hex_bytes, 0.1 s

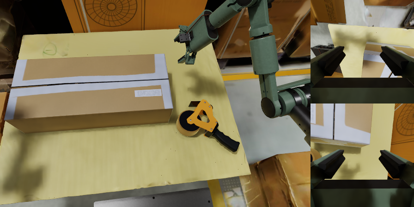R 132 636 544, -36 91 21, -17 -28 94, 74. L -518 655 269, 14 98 -14, -17 16 97, 75. Camera 860, 6 89 44, 100 -7 0

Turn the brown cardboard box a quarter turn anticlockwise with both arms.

done
